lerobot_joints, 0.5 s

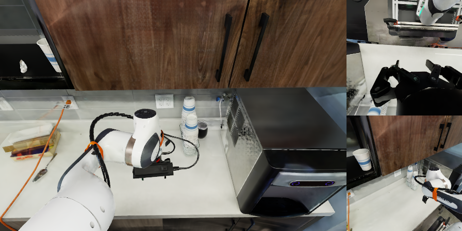R joints -12 -43 -13 -156 -12 109 -20, 268 -140 310, -10 0 -100, -5 100 0, 89. Camera -125 -215 1043, 72 -2 -69, -3 -100 -1
{"j1.pos": -11.5, "j2.pos": -43.1, "j3.pos": -12.6, "j4.pos": -156.0, "j5.pos": -11.9, "j6.pos": 109.3, "j7.pos": -19.6, "grip.pos": 100}

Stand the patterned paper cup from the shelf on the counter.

{"j1.pos": 5.8, "j2.pos": -64.6, "j3.pos": -2.1, "j4.pos": -155.2, "j5.pos": -9.8, "j6.pos": 107.0, "j7.pos": -33.8, "grip.pos": 100}
